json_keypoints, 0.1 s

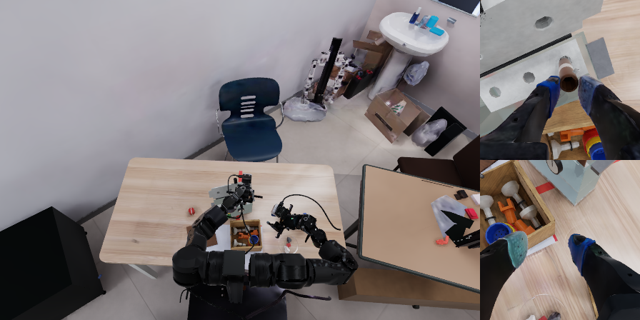R 272 -133 169, 32 68 -66, 90 -44 -1, 37. L 388 -16 146, 33 -5 -94, -13 -99 0, 16. Camera -161 -4 1321, 54 1 -84, 4 -100 1
{"right": {"points": [233.7, -213.9, 248.6, 246.6, -120.1, 169.5, 298.2, -145.1, 169.1]}, "left": {"points": [348.7, -10.1, 259.2, 385.5, -33.6, 146.0, 390.2, 2.5, 145.9]}}

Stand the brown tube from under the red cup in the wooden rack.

{"right": {"points": [214.3, -187.3, 234.8, 217.7, -80.9, 172.6, 272.1, -94.7, 177.6]}, "left": {"points": [348.7, -9.2, 281.5, 387.3, -25.3, 168.6, 390.2, -5.5, 168.5]}}
